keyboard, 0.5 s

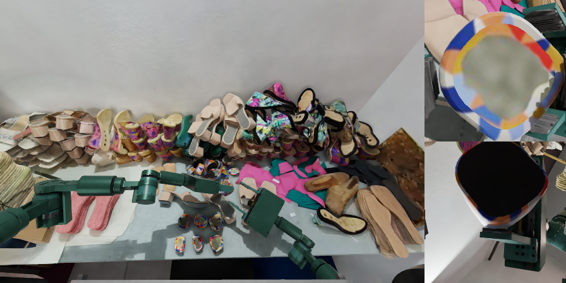R 98 661 283, -83 -19 52, -56 31 -77, 80. L 48 656 307, 85 52 10, 49 -69 -53, 67. Base. Camera 836, 0 77 64, 100 0 0

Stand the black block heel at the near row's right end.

R> d4 r7 s3 x1 L> r3 x5
